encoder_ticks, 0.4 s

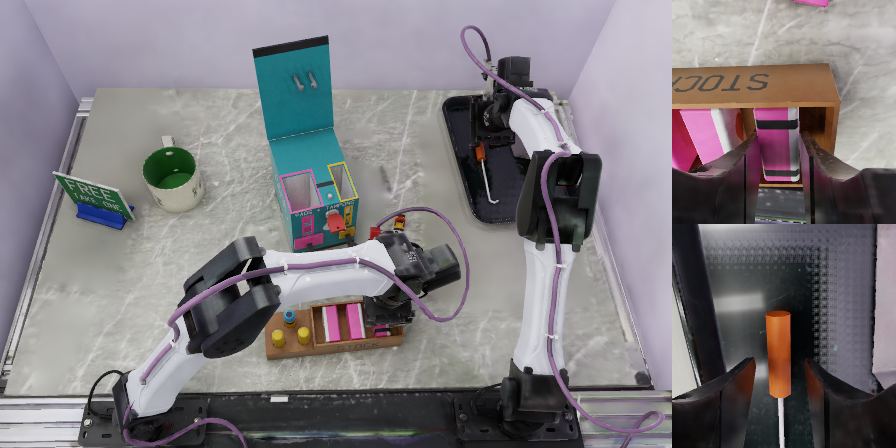R joints -3 142 121 -37 -3 -4, 577 -336 33, 52 2 -85, 3 -100 0, 39. L joints -69 126 101 -60 -15 -74, 167 -88 45, 26 2 -97, 10 -100 0, 25. Camera -174 22 975, 50 -3 -87, -2 -100 3
2010,3664,3420,1629,2017,2002,39,1265,3487,3193,1365,1872,1208,25

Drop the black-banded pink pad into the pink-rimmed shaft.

1985,3496,3367,1437,1838,1856,88,1265,3477,3213,1335,1872,1208,0
